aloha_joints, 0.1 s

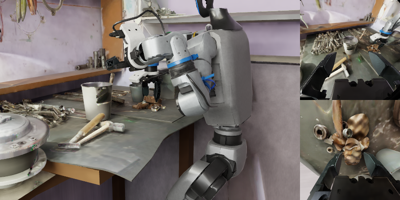R joints -94 -28 74 6 51 84 38, 274 -47 29, -1 0 -100, 97 -24 -1, 53. L joints 15 44 91 -45 -38 82 -77, 166 269 191, 88 -39 -27, -39 -92 7, 82. Camera -367 951 272, 53 -82 -21, -84 -54 -1
[0.267, 0.776, 1.595, -0.792, -0.663, 1.424, -1.349, 1.00, -1.637, -0.481, 1.300, 0.103, 0.887, 1.473, 0.666, 0.65]

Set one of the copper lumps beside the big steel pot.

[0.267, 0.776, 1.595, -0.792, -0.663, 1.424, -1.349, 1.00, -1.635, -0.480, 1.298, 0.101, 0.890, 1.478, 0.663, 0.59]
